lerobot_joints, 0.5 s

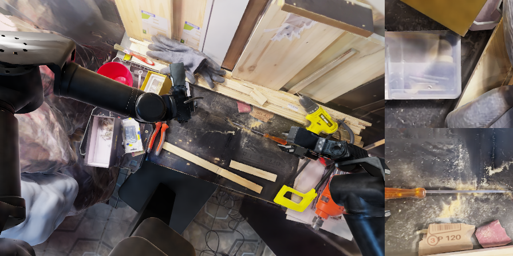R joints -64 -41 88 -84 -8 20 62, 470 -162 68, -8 28 -96, 96 28 0, 40. L joints -54 55 -98 -113 147 -23 66, 344 219 16, 7 7 -100, 70 -71 0, 69. Camera 291 137 718, 1 0 -100, 61 -79 1
{"right_j1.pos": -63.8, "right_j2.pos": -41.3, "right_j3.pos": 88.5, "right_j4.pos": -84.2, "right_j5.pos": -7.7, "right_j6.pos": 20.4, "right_j7.pos": 61.5, "right_grip.pos": 37, "left_j1.pos": -53.9, "left_j2.pos": 55.3, "left_j3.pos": -97.5, "left_j4.pos": -113.4, "left_j5.pos": 146.7, "left_j6.pos": -22.6, "left_j7.pos": 65.7, "left_grip.pos": 65}

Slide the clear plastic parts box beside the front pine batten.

{"right_j1.pos": -63.8, "right_j2.pos": -41.3, "right_j3.pos": 88.5, "right_j4.pos": -84.2, "right_j5.pos": -7.7, "right_j6.pos": 20.4, "right_j7.pos": 61.5, "right_grip.pos": 37, "left_j1.pos": -57.8, "left_j2.pos": 49.7, "left_j3.pos": -100.9, "left_j4.pos": -112.4, "left_j5.pos": 142.5, "left_j6.pos": -9.9, "left_j7.pos": 67.0, "left_grip.pos": 54}
